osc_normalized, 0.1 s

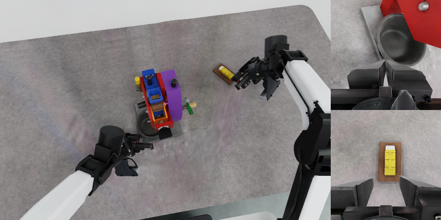R 544 -333 57, 41 29 -87, 58 -82 0, 43. L 372 57 52, 49 -45 -75, -28 -89 35, 0. Camera 162 1 748, 38 -6 -92, -16 -99 0

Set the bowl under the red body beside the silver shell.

[0.000, 0.000, 0.000, 0.000, 0.000, 0.000, 0.04, 0.017, -0.021, 0.002, 0.000, 0.000, 0.000, 0.99]
